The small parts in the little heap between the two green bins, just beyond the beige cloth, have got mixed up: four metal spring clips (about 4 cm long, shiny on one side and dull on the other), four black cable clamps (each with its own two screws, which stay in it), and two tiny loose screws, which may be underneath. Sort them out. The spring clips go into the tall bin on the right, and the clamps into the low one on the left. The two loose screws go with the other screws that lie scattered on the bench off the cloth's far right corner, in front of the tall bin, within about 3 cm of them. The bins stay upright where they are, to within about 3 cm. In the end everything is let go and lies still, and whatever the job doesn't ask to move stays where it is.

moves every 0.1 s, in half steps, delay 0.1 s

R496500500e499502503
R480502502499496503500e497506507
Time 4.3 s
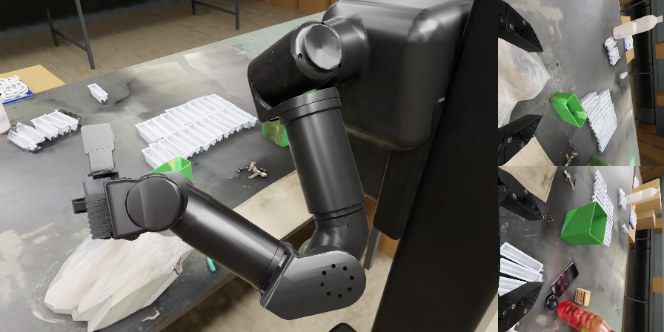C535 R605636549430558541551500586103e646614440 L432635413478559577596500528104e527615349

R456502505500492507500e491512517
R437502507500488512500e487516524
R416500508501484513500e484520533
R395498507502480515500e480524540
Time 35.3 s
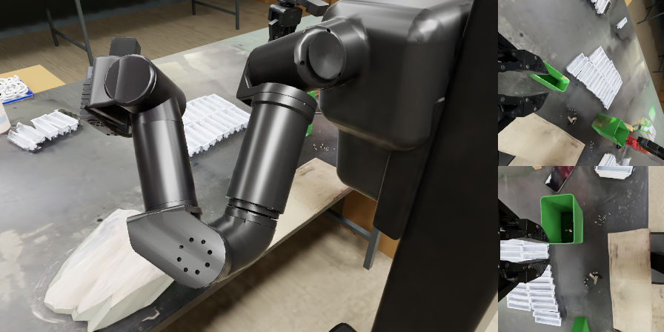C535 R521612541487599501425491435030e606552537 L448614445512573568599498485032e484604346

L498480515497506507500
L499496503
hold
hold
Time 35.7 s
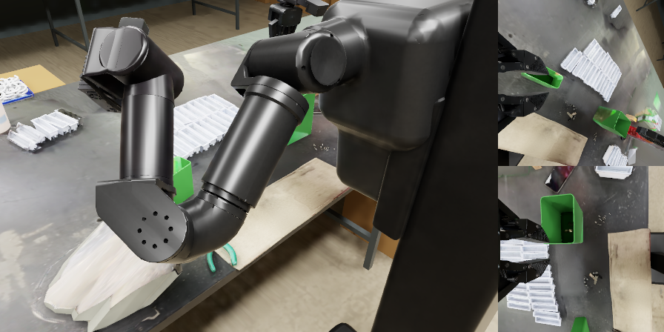C535 R521612541487599501425491435030e606552537 L449610449514574565598500479032e473599349

hold
L499502503e501502502
L501506506501500497500e501506506
L503514512500500493500e500510512
L504522519501500490500e499516517
L508528525502500487500e500520523
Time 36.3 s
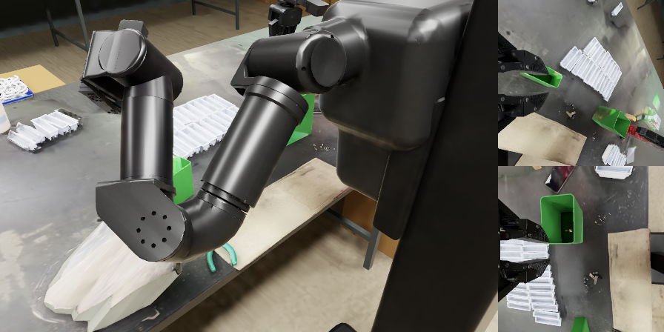C535 R521612541487599501425491435030e606552537 L449612451516574565598498478032e473600351

L511532533501500486500e500524531
L516538542501502486500e497526539
L524542548500506484500e496528544
L530548554497506483500e496530551
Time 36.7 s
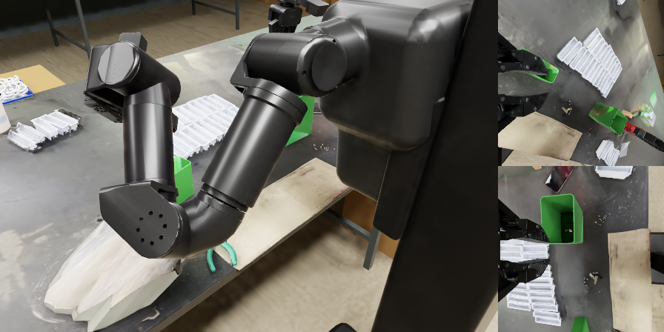C535 R521612541487599501425491435030e606552537 L452620458524572565597488478032e473605357

L540550563497508483500e494528557
L550552568495510484500e495528561
L555554572494512485500e494526569
L566554575493516488500e495522573
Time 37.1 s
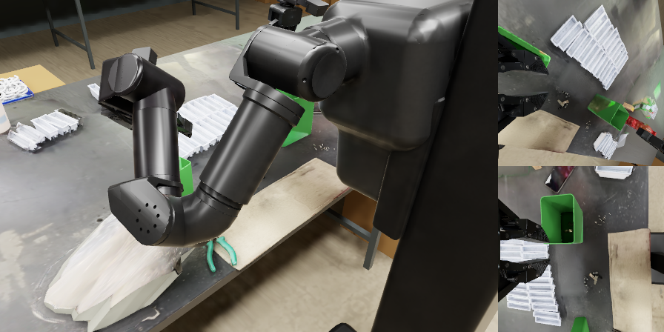C535 R521612541487599501425491435030e606552537 L460631470536571560593476473032e472611369

L572554574490518492500e494518576
L578554572489520493500e494514580
L580554568487522498500e494510583
L582554563486524504500e494504583
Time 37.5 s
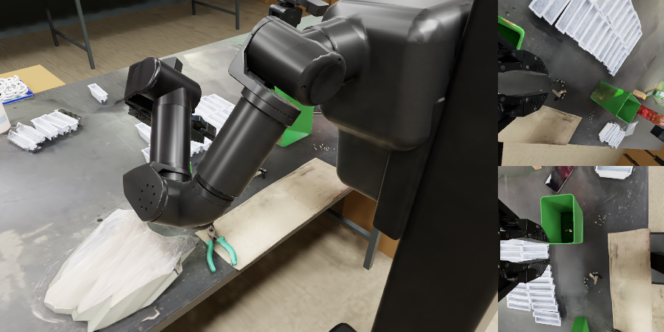C535 R521612541487599501425491435030e606552537 L475644484547574549588468464032e470614384

L582552556485526506500e495498585
L575550548486526511500e496494584
L568550541484526516500e495488582
L559550532485526521500e496482579
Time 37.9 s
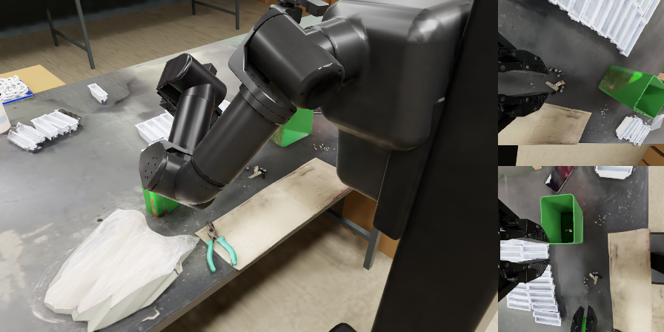C535 R521612541487599501425491435030e606552537 L490656494549581532582469453032e470614400

L544546527487526524500e497480576
L531544521486524527500e498476571
L518542515487522529500e499474568
L505538513488522530500e499474561
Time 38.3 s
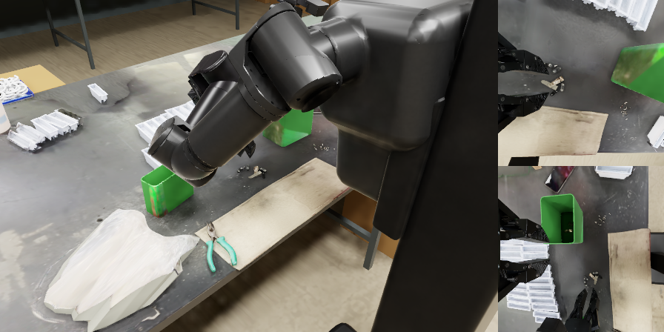C535 R521612541487599501425491435030e606552537 L499666498538592514578477442032e469610414

L491532512491520531500e501472556
L485526509492518530500e501474548
L476522510494514529500e500474542
L475516508493512527500e502476538
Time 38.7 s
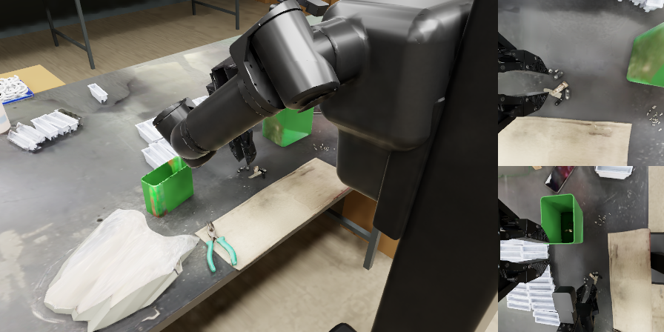C535 R521612541487599501425491435030e606552537 L497673499518598504573489433032e469605424

L475510508497510525500e502480531
L478508506498510520500e500484523
L480504505498506513500e500486516
L487502505498504508500e500492512
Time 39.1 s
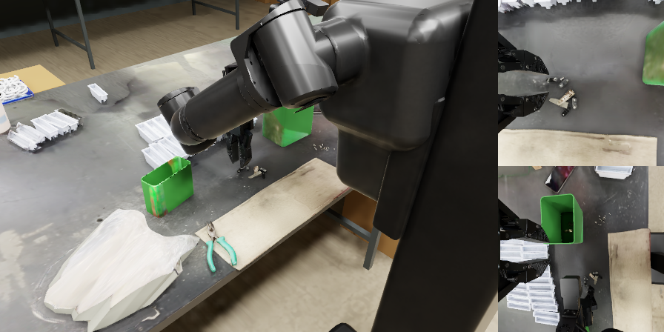C535 R521612541487599501425491435030e606552537 L492676500503600500569498428032e469602429

L496500505e501496506
hold
hold
hold
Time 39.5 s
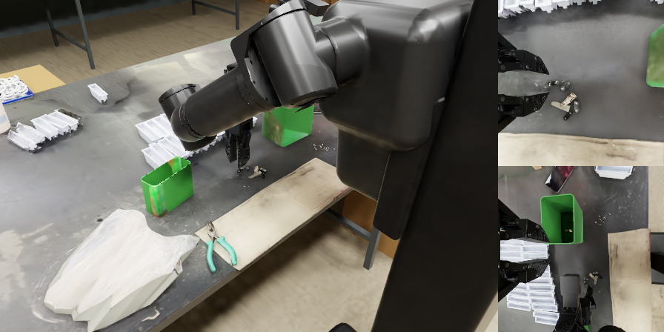C535 R521612541487599501425491435030e606552537 L491676501500600500569500427032e470601431

hold
L504510502500500500489
L507522508500500500489
L510528508500500500492
L510524506
